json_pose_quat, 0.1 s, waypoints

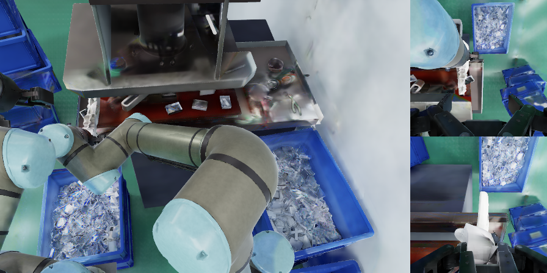R 436 227 171, 53 0 -85, 0 100 0, 30. L 372 297 440, 47 -3 -88, 2 100 -2, 88. Camera -113 5 995, 53 -16 -83, -17 -98 8
{"right": {"position": [0.436, 0.227, 0.171], "rotation": [0.277, 0.001, 0.961, 0.000], "gripper": 0.030}, "left": {"position": [0.372, 0.297, 0.440], "rotation": [0.243, 0.009, 0.970, -0.011], "gripper": 0.088}}

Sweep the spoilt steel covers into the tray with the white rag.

{"right": {"position": [0.408, 0.218, 0.193], "rotation": [0.280, 0.000, 0.960, -0.004], "gripper": 0.000}}
